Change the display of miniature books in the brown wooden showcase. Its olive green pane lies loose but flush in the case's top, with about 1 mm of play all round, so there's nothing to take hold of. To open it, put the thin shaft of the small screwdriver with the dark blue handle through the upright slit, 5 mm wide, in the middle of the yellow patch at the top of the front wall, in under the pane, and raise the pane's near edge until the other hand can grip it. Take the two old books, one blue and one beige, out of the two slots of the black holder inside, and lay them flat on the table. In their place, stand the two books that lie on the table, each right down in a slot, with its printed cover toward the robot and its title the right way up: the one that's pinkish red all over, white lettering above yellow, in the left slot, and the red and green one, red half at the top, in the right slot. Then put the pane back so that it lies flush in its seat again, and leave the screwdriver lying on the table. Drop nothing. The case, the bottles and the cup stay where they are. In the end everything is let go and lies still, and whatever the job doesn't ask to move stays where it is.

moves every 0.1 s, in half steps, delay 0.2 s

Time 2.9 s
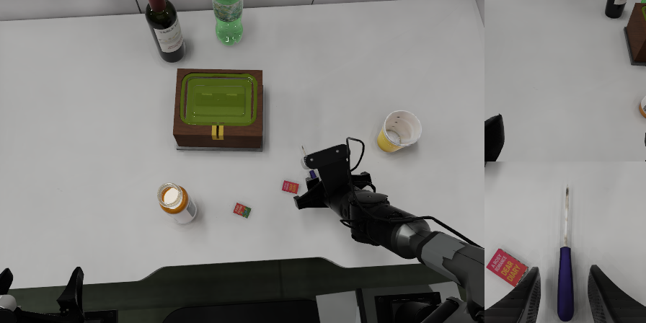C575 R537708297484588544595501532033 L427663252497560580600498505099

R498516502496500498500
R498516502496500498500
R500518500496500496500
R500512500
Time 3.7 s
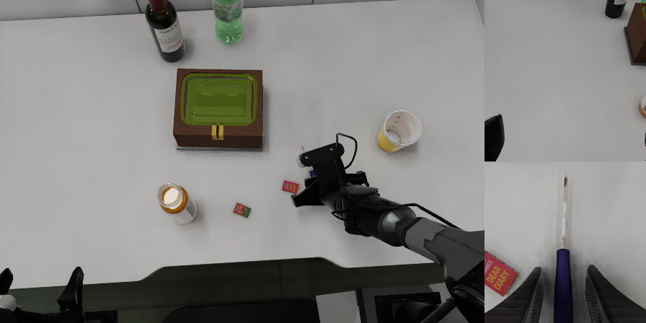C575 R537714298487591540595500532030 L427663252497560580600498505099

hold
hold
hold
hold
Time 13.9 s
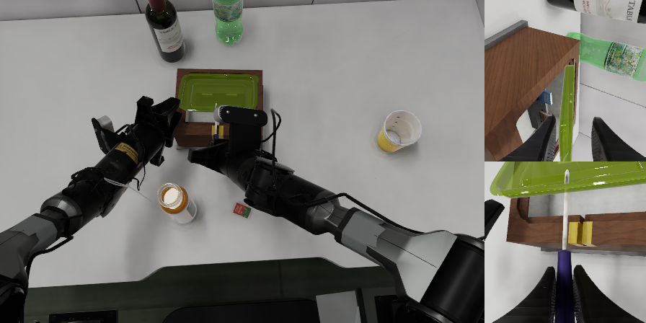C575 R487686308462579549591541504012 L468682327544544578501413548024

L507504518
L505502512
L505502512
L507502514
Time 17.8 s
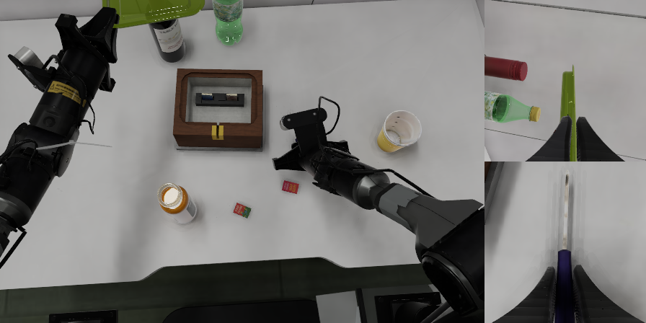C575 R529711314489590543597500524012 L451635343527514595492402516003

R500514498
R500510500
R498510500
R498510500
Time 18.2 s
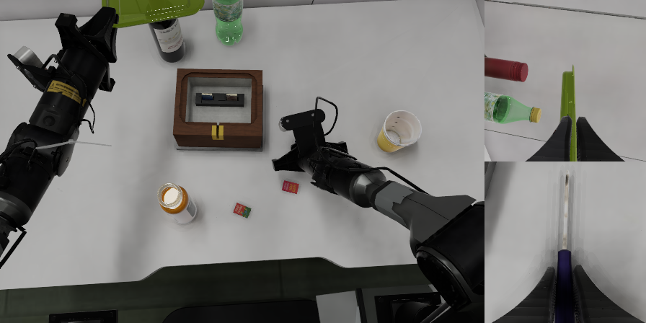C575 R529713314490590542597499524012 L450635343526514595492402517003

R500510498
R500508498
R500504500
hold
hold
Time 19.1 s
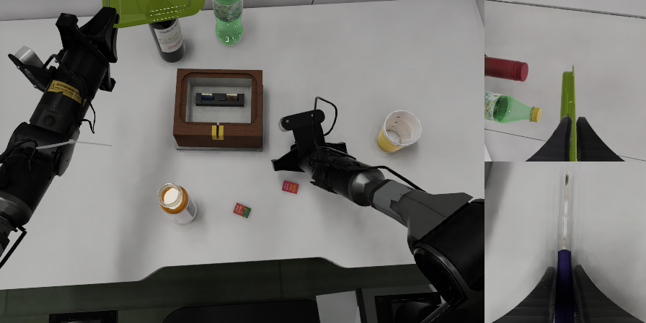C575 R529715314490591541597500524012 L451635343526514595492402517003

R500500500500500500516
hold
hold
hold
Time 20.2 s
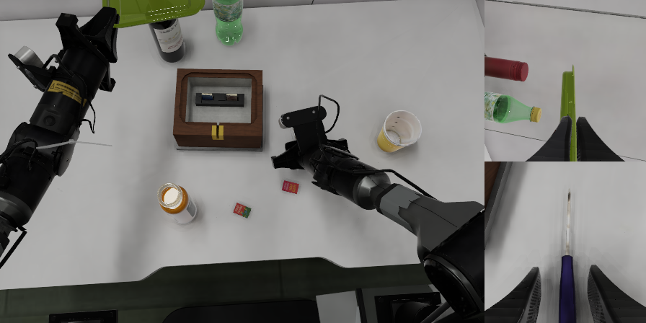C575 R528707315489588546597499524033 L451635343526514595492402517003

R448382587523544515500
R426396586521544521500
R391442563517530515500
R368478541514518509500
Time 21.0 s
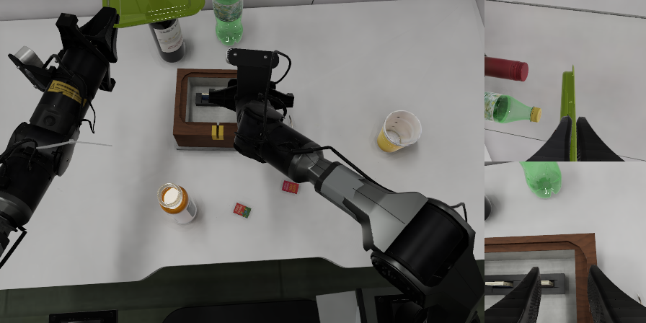C575 R499684337495575566600510497033 L451635343526514595492402517003

R494538500499502490500
R504534502498502492500
R506518502500502494500
R504504502
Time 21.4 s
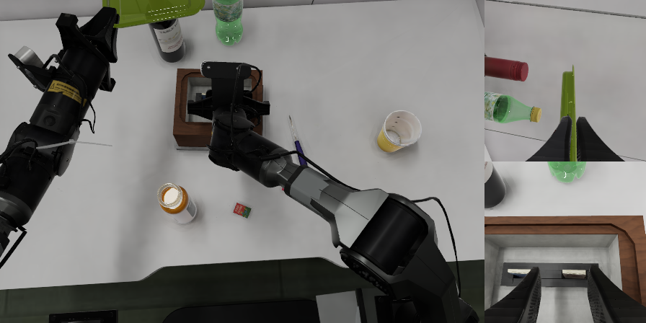C575 R492691336496575566600506500033 L451635343526514595492402517003

R504496502
R504494502
R504494502
R504494502
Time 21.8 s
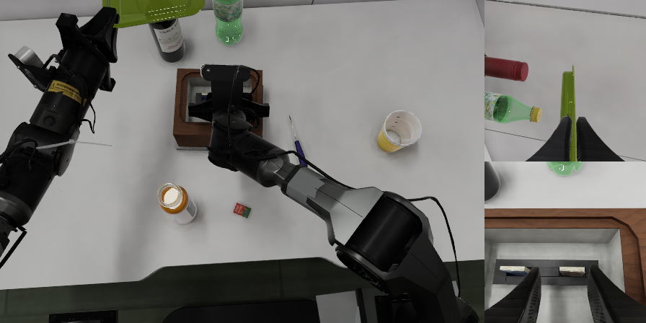C575 R492694335497576565600505499033 L451635343526514595492402517003

R504494500
R502496500
hold
hold
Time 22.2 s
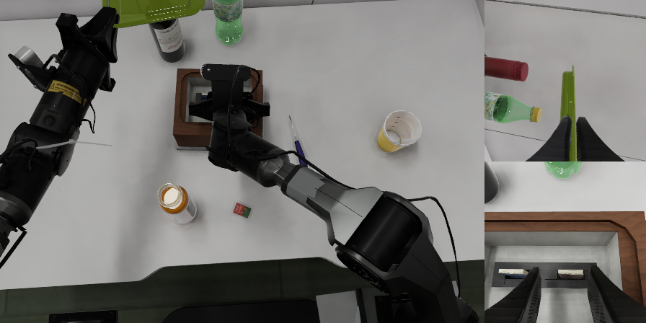C575 R492693336497575566600504499033 L451635343526514595492402517003

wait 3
R504506504
R506516508498500498500
R504526506
R502534504496500496500
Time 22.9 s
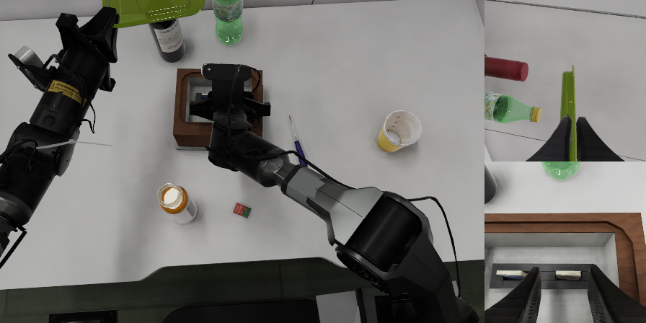C575 R493693336498575566600504498033 L451635343526514595492402517003

R502532504
R502526504496500496500
R502516504
R500508502
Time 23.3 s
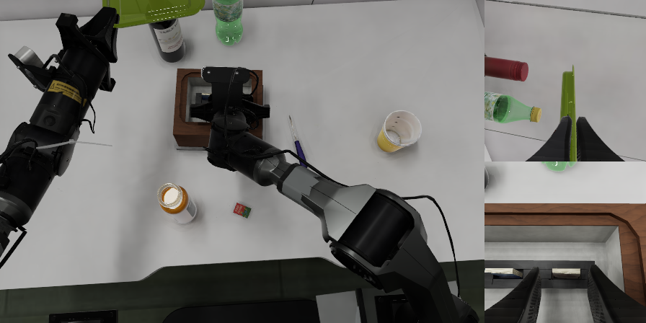C575 R493698336500576565600501498033 L451635343526514595492402517003

R502506502
R502506500
R502506500498500500477
R502506500498500500477
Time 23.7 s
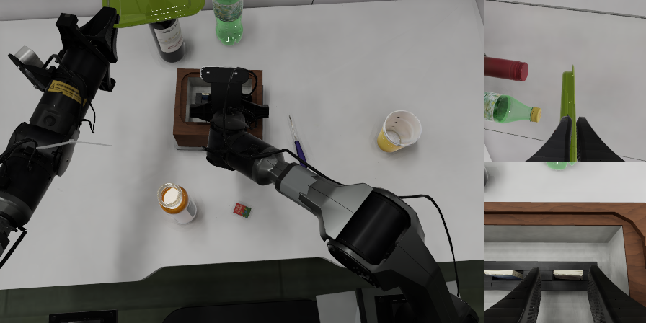C575 R493698337500576565600501498033 L451635343526514595492402517003

R502506500498500500489
R502506500498500500492
R500506500498500500492
R502506498498500500492
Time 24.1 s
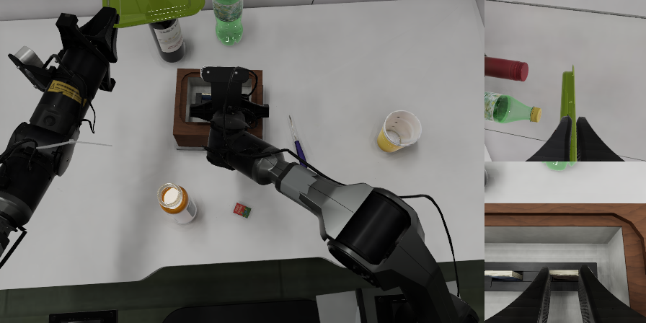C575 R493698337500576565600501498020 L451635343526514595492402517003

R504492496500500502490
R506478494
R506452490504500508490
R501428488505502512490
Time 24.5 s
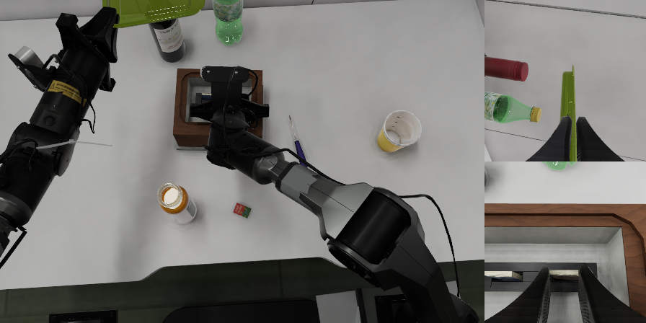C575 R493698337500576565600501498020 L451635343526514595492402517003

R494402468499506528490
R487388445492512542490
R488394413473520555490
R493406396459526564490
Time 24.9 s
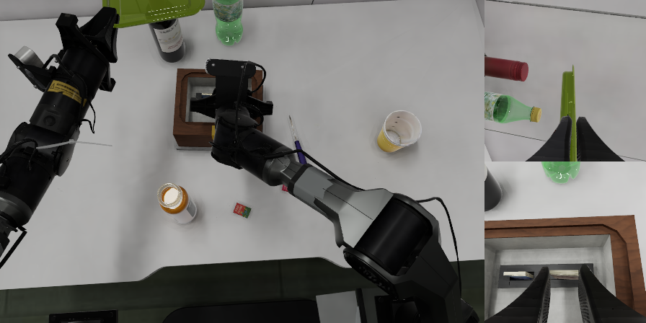C575 R493687335494576565599512496020 L451635343526514595492402517003

R512436378443530561490
R528460373433532555490
R556500375424534540490
R574530378418536530490
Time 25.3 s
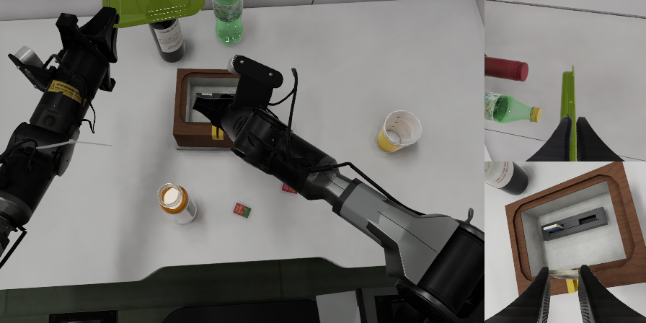C575 R492673321478583552590538478020 L451635343526514595492402517003

R584560378413532518490
R586578378411530510490
R572592377408522503490
R558600375404514503490
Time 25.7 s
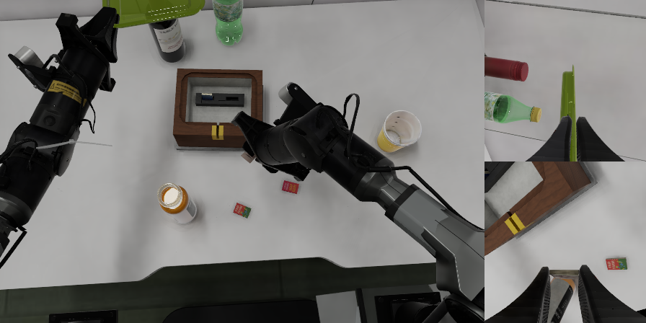C575 R506678301469594512572532438020 L451635343526514595492402517003

R510594386409502513490
R471588396415494524490
R411572429440484537490
R372560454462480544490
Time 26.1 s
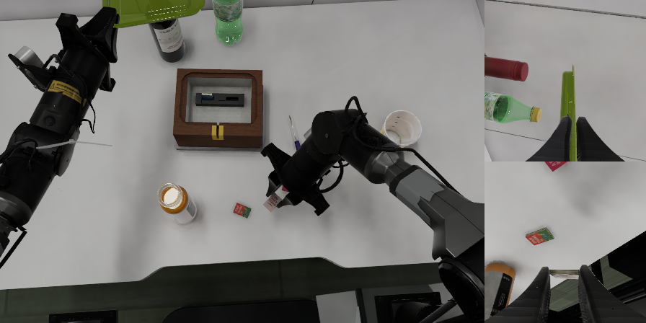C575 R514692286466590472565501424020 L451635343526514595492402517003

R365550475482482543490
R371542480494484538490
R413536484497490522490
R446534489497494512490
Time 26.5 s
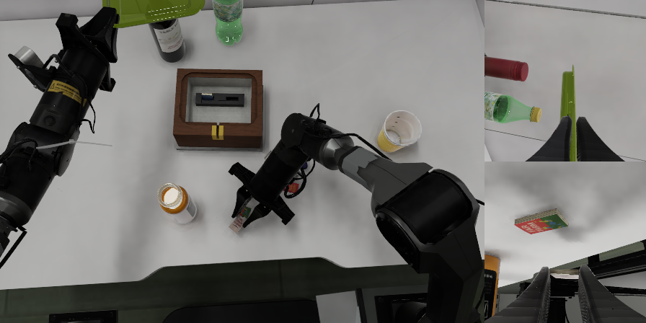C575 R498706278453570447572495430020 L451635343526514595492402517003

R476524493496498504490
R490518494496500500490
R496506496
R496500498
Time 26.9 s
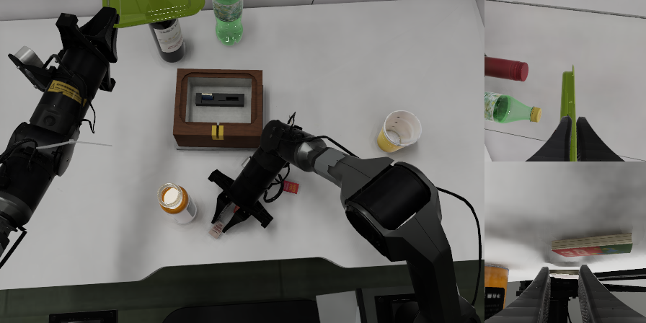C575 R488712276449564442575500434020 L451635343526514595492402517003

R496500496
R494500496
R496500496
R496500498
R496500498
R496500498
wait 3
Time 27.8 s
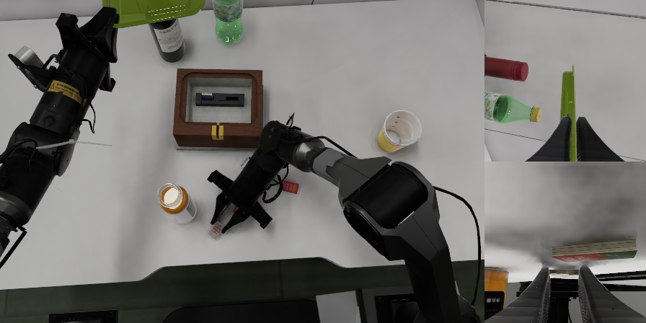C575 R488713276449564442575499434020 L451635343526514595492402517003

hold
R500500500500500500517
R500500500500500500517
R502500500500500500511
R502500498
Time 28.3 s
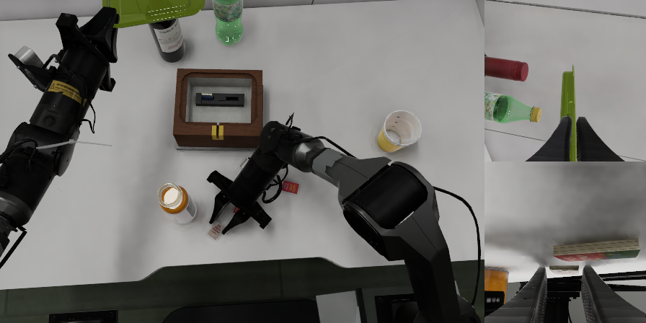C575 R487713276449564442575500434029 L451635343526514595492402517003

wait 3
R510488493502496500500
R519474489504492498500
R551468483515478489500
R579468478525466479500
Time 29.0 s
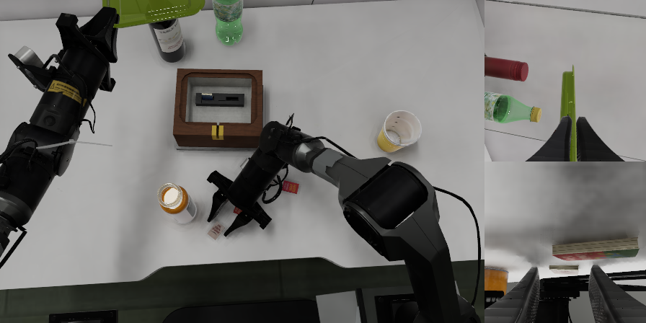C575 R488712275449564442575500434035 L451635343526514595492402517003

R595478485540466464512
R594486497552472453512
R549490530568480459510
R505492560578486470505
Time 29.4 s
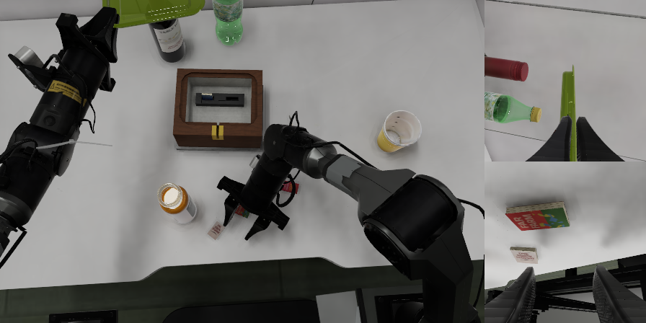C575 R497708273463575445583500445041 L451635343526514595492402517003

R483500565567482481500
R475504561553480489500
R486500541530484494500
R495500526516492497500
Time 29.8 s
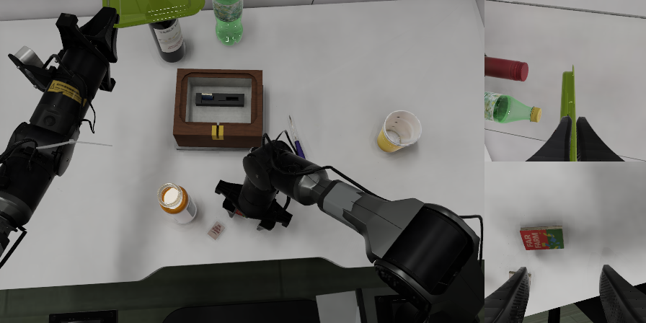C575 R501708278486596474589501455051 L451635343526514595492402517003

R499500514506498498500
R500498510
R500498508
R498498508
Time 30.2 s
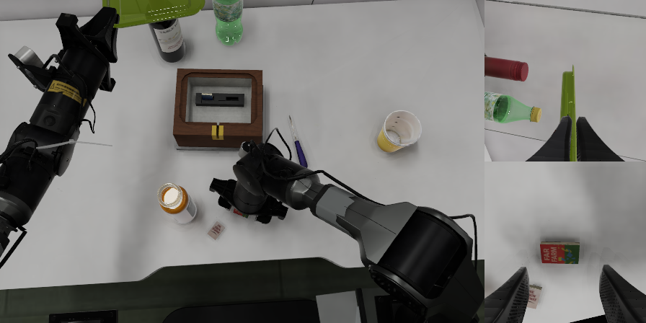C575 R499708281490598485592504462051 L451635343526514595492402517003

R500498506
hold
hold
hold
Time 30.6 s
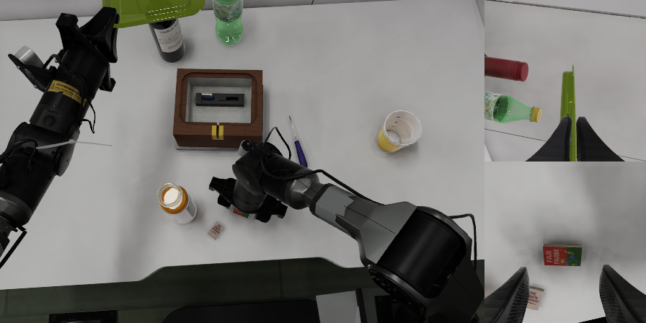C575 R499708282490598486592504462051 L451635343526514595492402517003

hold
R494508498
R490516494498502498500
R490516494
R492516494496502498495
R494516498496500498495
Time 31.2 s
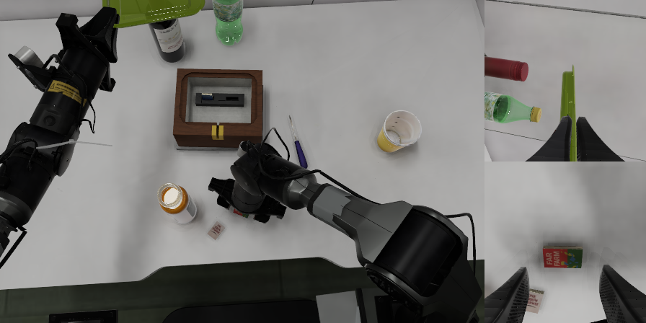C575 R499710282491598485592503461051 L451635343526514595492402517003

R494516498
R494516496496500498500
R496516496
R496516496498500498500
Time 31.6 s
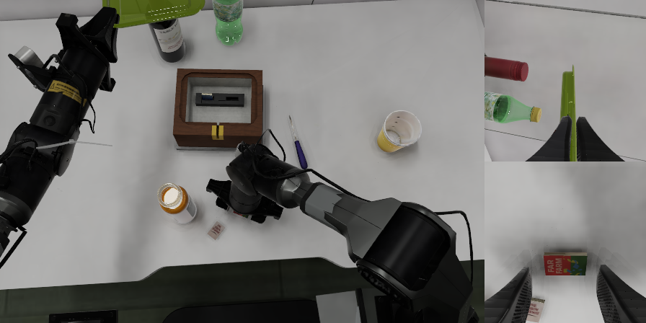C575 R498712282492598484592501461047 L451635343526514595492402517003

R496512498
R498506498
hold
hold
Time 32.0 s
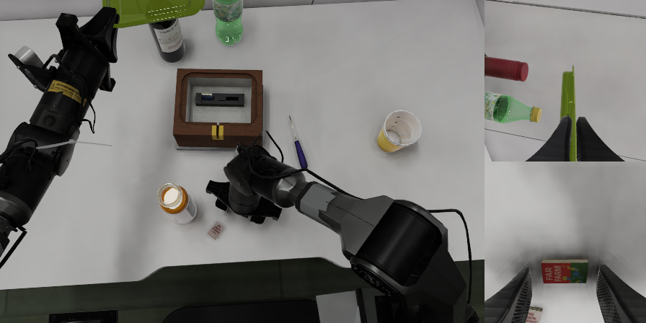C575 R498714282494598483592499461047 L451635343526514595492402517003

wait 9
R498502498500500500474
R498502498500500500474
R502502496498500498487
R504502496498500498491
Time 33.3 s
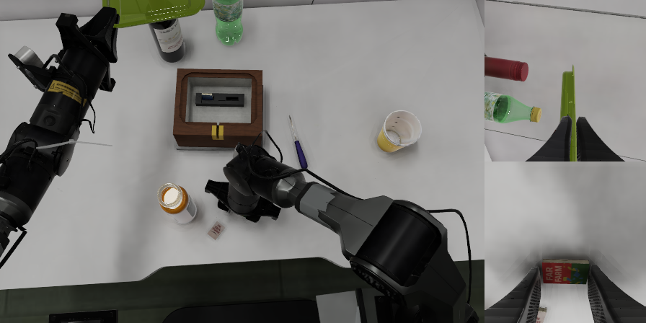C575 R497714282493598484592501461032 L451635343526514595492402517003

R504502496498500498491
R502502498498500498491
R512488499500498500490
R520472499502498502490
R556458493504486502490
R587446490508474504490
R625450488510456502490
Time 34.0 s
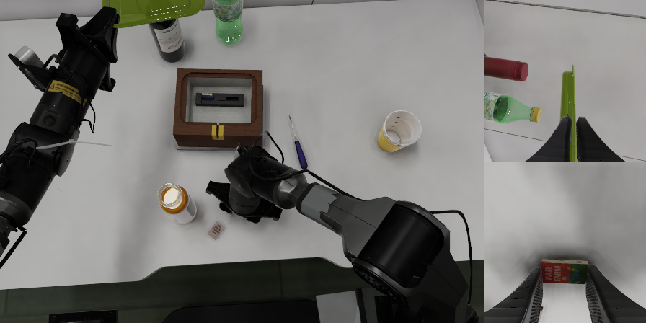C575 R498714281493598484592500461031 L451635343526514595492402517003

R649460489512442501490
R663478486512432499490
R665492484512426499490
R659510480512432499490
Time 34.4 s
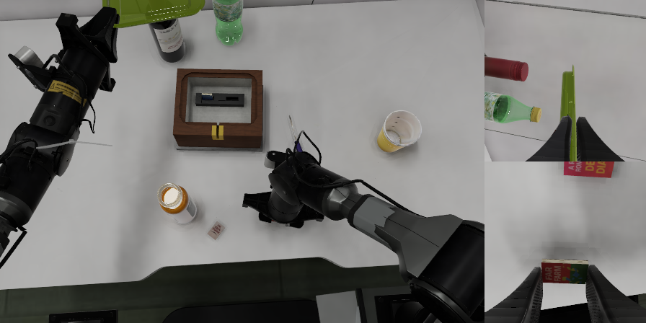C575 R520707276497599484599501484031 L451635343526514595492402517003

R651524476510436500490
R617534474502452498490
R587540476496466498490
R544528492496480498490
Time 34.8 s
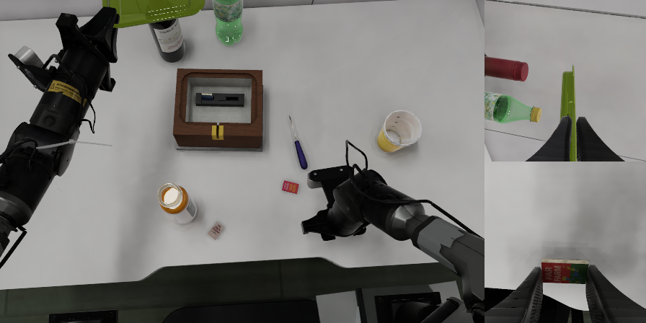C575 R546709271503599485598499520031 L451635343526514595492402517003

R518520505498490498490
R506510508
R503504510
R501500512
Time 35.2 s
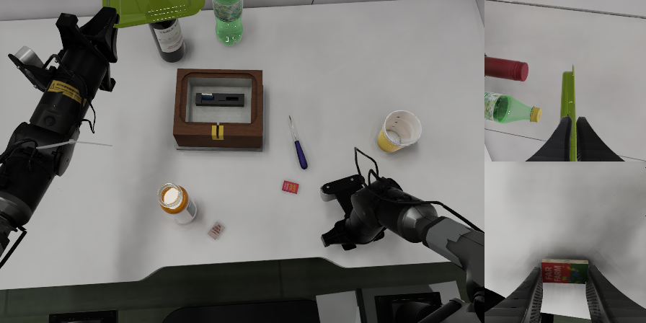C575 R554714268507598482595499530031 L451635343526514595492402517003

R501500512
R501500512
R501500512
R501500510
R500500508
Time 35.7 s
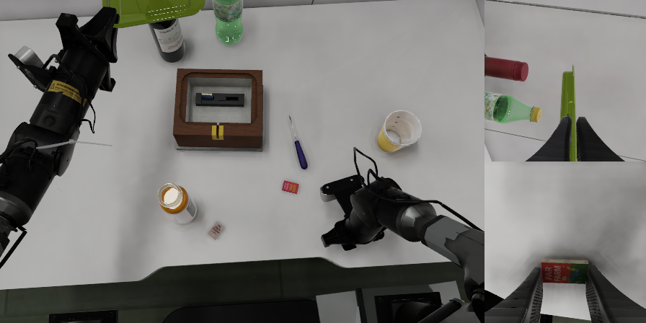C575 R554714268507598482595499531031 L451635343526514595492402517003

R500500508
R500500508
R502494504504500502490
R504490502506500504490
R502490502506500504518
R502492498504498502518
R502494494502498500511
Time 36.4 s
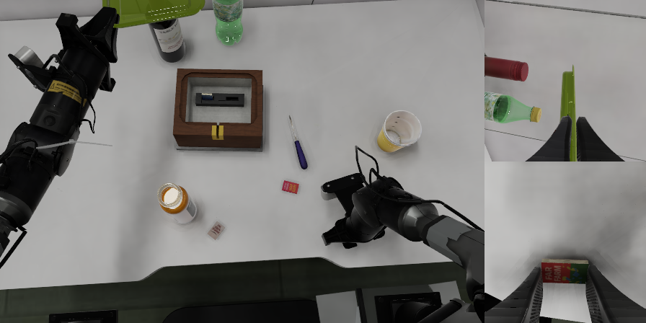C575 R554714269506598484595499531034 L451635343526514595492402517003

R502496494
R502496492
R502496492
R500488492502498502500
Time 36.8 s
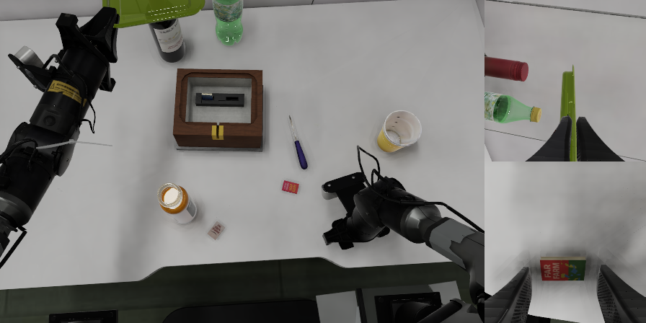C575 R554714269506599485595499531047 L451635343526514595492402517003

R498478494506494502500
R494470500508476500500
R490468501508458494500
R494476496499436482500
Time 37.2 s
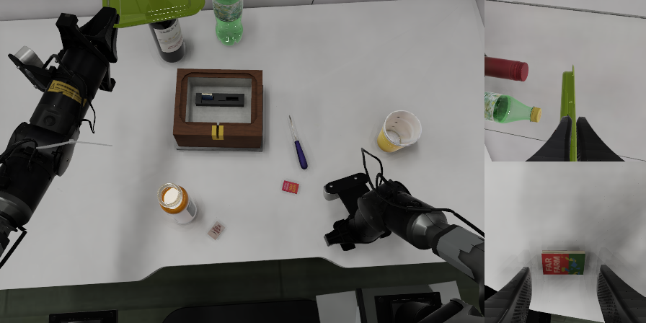C575 R554711269504599489594500533047 L451635343526514595492402517003

R496484496493422472500
R500488496490414463500
R502490496488412459500
R504490500488414455495
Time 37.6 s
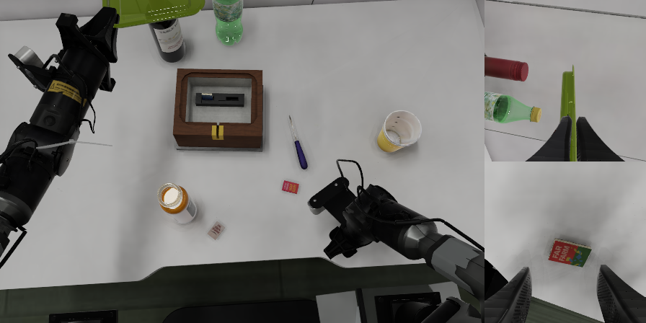C575 R553708268517598493577491564047 L451635343526514595492402517003

R504492502488416453495
R504496502488418451500
R502496504489420449500
R502498506489422447500
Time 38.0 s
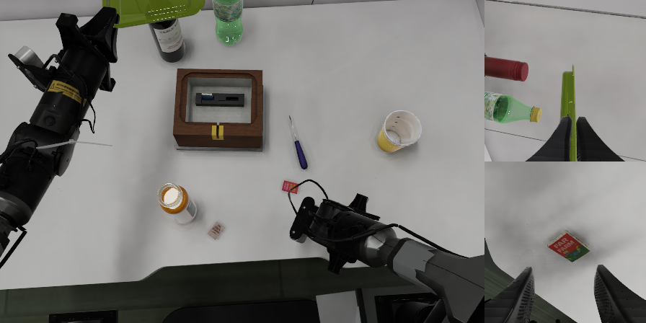C575 R554707268541591502534483593043 L451635343526514595492402517003

R500498506489426445500
R500498506492440454500
R500496508494452462500
R500494506497472476500
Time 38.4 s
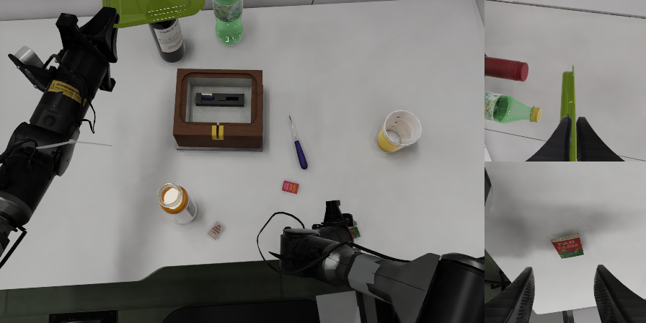C575 R554708268560578519486487598043 L451635343526514595492402517003

R500494504499486486500
R500494504500496492500
R500494502500498494500
R500494502500498494500
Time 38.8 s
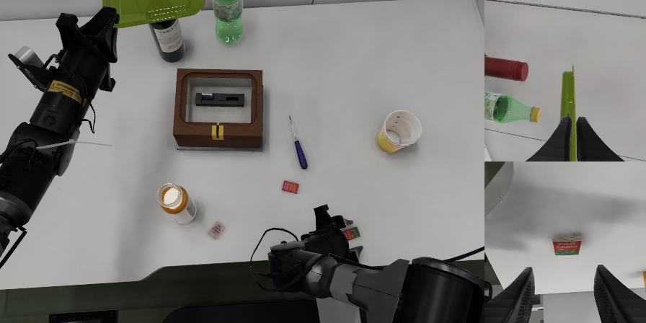C575 R554708269565571527470491595043 L451635343526514595492402517003

R502496502500500494500
R502496502
hold
hold
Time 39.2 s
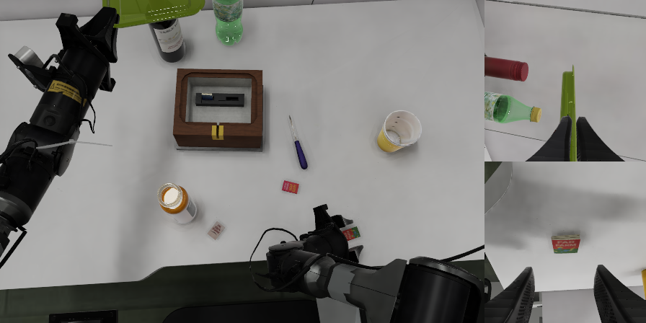C575 R554707269566570528469492595043 L451635343526514595492402517003

hold
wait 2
R500510502498500496494
R500518506496500492494
R500516506498502492500
